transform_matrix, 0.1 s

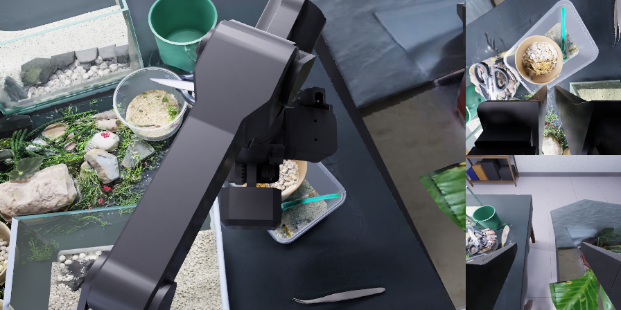R 355 -307 280, 77 0 -64, -1 -100 0, 86. L 329 -16 143, 11 -8 -99, -92 37 -13, 10. Camera 90 96 718, 40 -15 -91, -35 -94 0
right matrix: 0.636 -0.007 0.772 0.355 -0.006 -1.000 -0.004 -0.307 0.772 -0.002 -0.636 0.280; gripper: 0.086
left matrix: -0.377 -0.919 0.113 0.329 -0.926 0.371 -0.076 -0.016 0.028 -0.133 -0.991 0.143; gripper: 0.010

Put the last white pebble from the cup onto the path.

right matrix: 0.635 -0.008 0.772 0.355 -0.007 -1.000 -0.004 -0.307 0.772 -0.003 -0.635 0.280
left matrix: -0.321 -0.940 0.117 0.331 -0.946 0.313 -0.079 -0.023 0.037 -0.136 -0.990 0.135; gripper: 0.011
